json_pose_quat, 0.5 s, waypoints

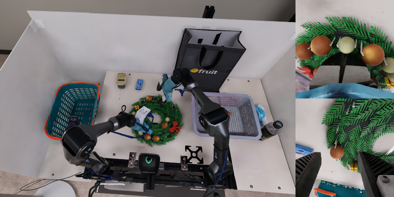R 404 -1 110, 10 36 -93, -97 -19 -18, 56. L 220 70 33, 19 -35 -91, 56 81 -19, 0. Camera -136 42 974, 51 3 -86, 6 -100 1
{"right": {"position": [0.404, -0.001, 0.110], "rotation": [0.175, -0.767, 0.613, 0.076], "gripper": 0.056}, "left": {"position": [0.220, 0.070, 0.033], "rotation": [0.146, 0.273, 0.940, -0.146], "gripper": 0.000}}

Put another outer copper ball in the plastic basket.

{"right": {"position": [0.415, 0.061, 0.047], "rotation": [0.172, -0.730, 0.651, 0.122]}, "left": {"position": [0.203, 0.086, 0.014], "rotation": [0.102, 0.275, 0.947, -0.129]}}
